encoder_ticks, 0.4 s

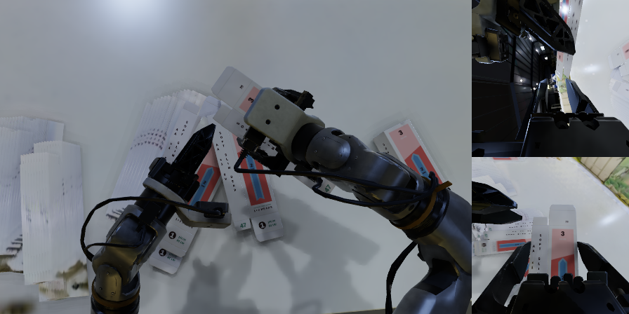R joints -76 -51 36 -12 76 69 0, 348 -26 167, 54 52 -66, 80 -57 20, 74. L joints -21 16 1 -36 61 -20 -51, 322 44 185, 82 -57 -3, 7 16 -98, 27. Camera 102 13 916, 25 -1 -97, -3 -100 0
1178,1464,2455,1917,2918,2837,2053,74,1813,2235,2064,1637,2744,1815,1471,27

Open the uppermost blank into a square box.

1171,1462,2462,1919,2908,2836,2067,63,1789,2345,2091,1848,2636,1620,1693,26
